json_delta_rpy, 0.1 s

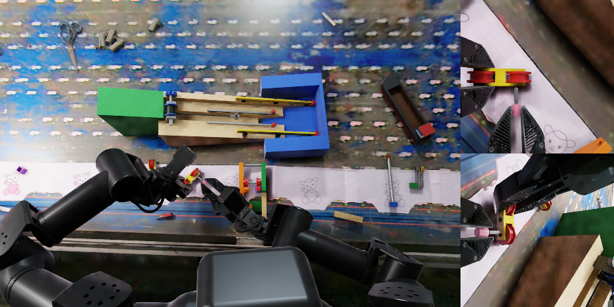R 318 144 29, 55 67 -50, 75 -66 -5, 12. L 320 215 21, 17 -15 -97, -66 -75 0, 23. Camera 153 -7 1102, 24 7 -97, 1 -100 -7

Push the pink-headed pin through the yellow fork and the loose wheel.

{"right": {"position": {"x": 0.3, "y": 0.1, "z": 0.2}, "grip": 0.00}, "left": {"grip": 0.08}}
